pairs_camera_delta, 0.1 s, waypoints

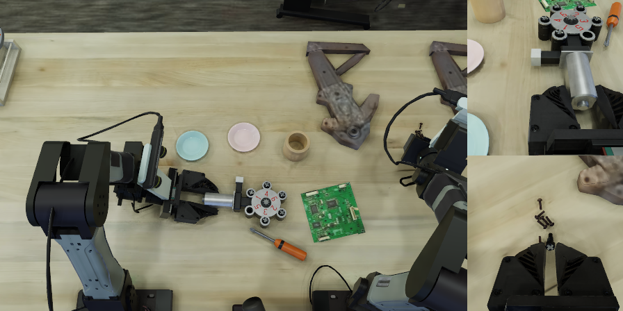R 450 -22 932, 32 -29 90, 89 42 -18, 11. L -46 105 907, 95 19 24, -8 92 -38, 29. Camera 893, -1 -38 -93

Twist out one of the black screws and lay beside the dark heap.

R: position x=+2 y=-5 z=-4 rotation rx=+0.7 ry=+0.5 rz=-0.5 grip=-11 | L: position x=+0 y=+0 z=+0 rotation rx=+0.0 ry=+0.1 rz=+0.1 grip=-29
